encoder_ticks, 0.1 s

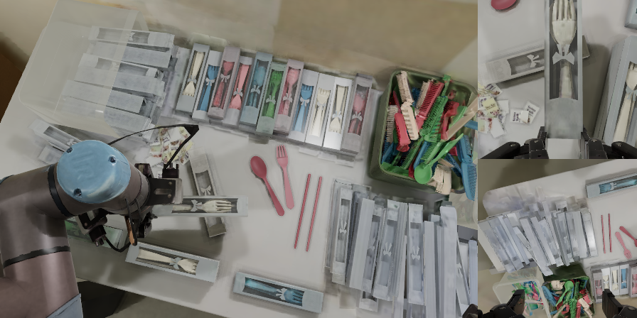R joints 44 -126 111 -93 -71 -40, 371 -373 401, 44 1 -90, 4 100 3, 87. L joints 43 -104 133 -119 -90 199, 328 150 123, 0 0 -100, -90 -43 0, 38. Camera 310 -59 856, 24 11 -96, 42 -91 0
2548,617,3315,985,1241,1592,87,2541,862,3564,691,1020,4309,38

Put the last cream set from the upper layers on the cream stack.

2548,617,3315,985,1241,1592,87,2521,763,3629,727,1020,4439,27
